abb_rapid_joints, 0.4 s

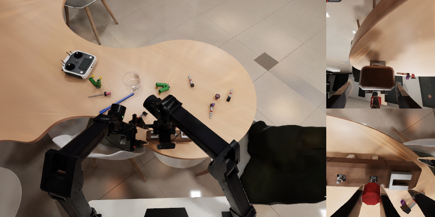R joints 42 131 126 -83 1 -136, 347 -2 98, 0 2 -100, 2 100 1, 22. L joints -17 108 72 -37 44 -110, 345 79 63, -2 -72 -70, 100 -3 0, 65. Camera 48 6 877, 48 -1 -88, -3 -100 -1
T_ROB_R: MoveAbsJ [41.7,130.7,125.5,-82.6,0.5,-136.4], vmax, fine, tool0;
T_ROB_R: g_MoveTo 22.3;
T_ROB_L: MoveAbsJ [-17.1,107.9,71.9,-37.1,43.6,-109.8], vmax, fine, tool0;
T_ROB_L: g_MoveTo 64.9;

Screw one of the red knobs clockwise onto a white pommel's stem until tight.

T_ROB_R: g_MoveTo 12.2;
T_ROB_L: MoveAbsJ [-18.8,109.6,70.8,-32.0,42.6,-113.0], vmax, fine, tool0;
T_ROB_L: g_MoveTo 65.6;
